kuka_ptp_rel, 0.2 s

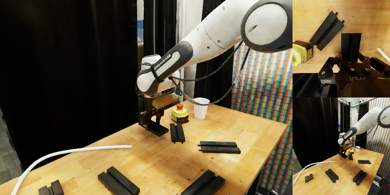R joints 4 39 1 -90 -2 130 -1, 705 58 47, 2 -1 -100, -12 99 -1, 64. Camera 87 492 482, 78 -51 -35, -56 -83 -4

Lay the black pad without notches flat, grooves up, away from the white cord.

PTP_REL {A1 -4.35, A2 -5.81, A3 0.47, A4 -9.72, A5 -0.24, A6 4.09, A7 -11.99}
GRIP(24.1)
